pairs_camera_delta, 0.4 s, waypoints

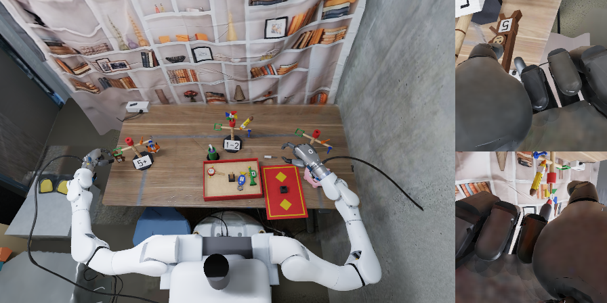R 269 7 1225, -64 -3 77, 1 100 5, 33, tips -38 -143 234, -37 -185 234, -9 -140 134, 11 -142 126, 27 -153 114. L -639 33 1404, 38 17 91, -67 -62 40, 23, tips -38 152 226, -38 183 227, -13 148 138, 9 151 137, 24 157 120. Camera 1416, -2 -47 -88

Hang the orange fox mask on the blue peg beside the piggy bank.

R: position x=+0 y=+0 z=+0 rotation rx=+0.0 ry=+0.0 rz=+0.1 grip=+2 thumb thumb_x=+0 thumb_y=+0 thumb_z=+0 index index_x=+0 index_y=+1 index_z=+0 | L: position x=+25 y=-41 z=-112 rotation rx=+6.6 ry=-4.9 rz=+21.5 grip=+26 thumb thumb_x=-4 thumb_y=-8 thumb_z=+2 index index_x=-4 index_y=+11 index_z=+3
